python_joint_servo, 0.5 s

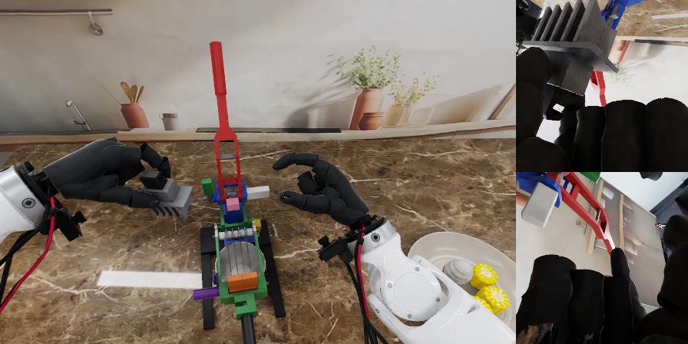R joints -76 -60 53 -83 9 -35 -10, 471 -49 267, -10 88 47, -99 -11 -1, 46, tips -7 -118 204, 7 -175 197, -25 -133 94, -8 -135 88, 8 -125 80. L joints 76 -31 -61 -103 7 -21 -2, 448 137 284, -20 -93 -32, 97 -24 8, 23, tips -6 132 199, 2 160 189, -23 131 94, -13 128 84, 4 124 76. Camera 160 -10 625, 69 0 -73, 0 -100 0
right.servo_j([-1.332, -1.045, 0.923, -1.457, 0.154, -0.612, -0.170])
right.gripper.move(0.046)
right.move_thumb(-0.007, -0.118, 0.204)
right.move_index(0.007, -0.175, 0.197)
right.move_middle(-0.025, -0.133, 0.094)
right.move_ring(-0.008, -0.135, 0.088)
right.move_little(0.008, -0.125, 0.080)
left.servo_j([1.327, -0.540, -1.068, -1.790, 0.126, -0.364, -0.036])
left.gripper.move(0.023)
left.move_thumb(-0.006, 0.132, 0.199)
left.move_index(0.002, 0.160, 0.189)
left.move_middle(-0.023, 0.131, 0.094)
left.move_ring(-0.013, 0.128, 0.084)
left.move_little(0.004, 0.124, 0.076)

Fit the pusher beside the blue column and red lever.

right.servo_j([-1.412, -1.170, 0.918, -1.432, 0.336, -0.777, -0.195])
right.gripper.move(0.049)
right.move_index(0.008, -0.175, 0.197)
left.servo_j([1.416, -0.726, -1.065, -1.858, 0.030, -0.279, 0.140])
left.gripper.move(0.000)
left.move_thumb(-0.007, 0.132, 0.199)
